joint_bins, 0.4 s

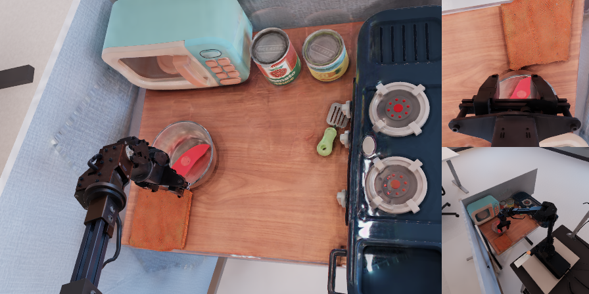R joints 20 9 21 5 58 25, 285 112 82, -1 7 -100, 15 99 7, 41. Camera 148 -256 740, 27 38 -88, 10 -92 -37

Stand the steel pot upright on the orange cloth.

87 145 108 154 129 76 183
